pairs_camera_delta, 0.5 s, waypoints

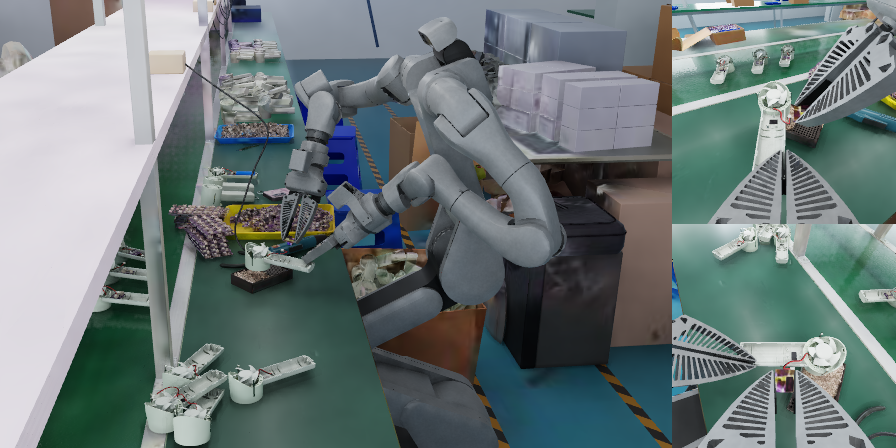R -109 31 1937, -24 96 -14, -94 -20 29, 24. L -66 81 1903, -72 51 47, 35 -32 88, 2. Base. Camera 822, 0 -94 -34

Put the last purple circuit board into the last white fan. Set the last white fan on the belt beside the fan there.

R: position x=-3 y=-1 z=-1 rotation rx=+0.0 ry=-0.1 rz=+0.4 grip=-24 | L: position x=+0 y=+0 z=+0 rotation rx=-0.1 ry=-0.1 rz=+0.0 grip=-2 | base forward=+0 left=+0 turn_left=+0.0
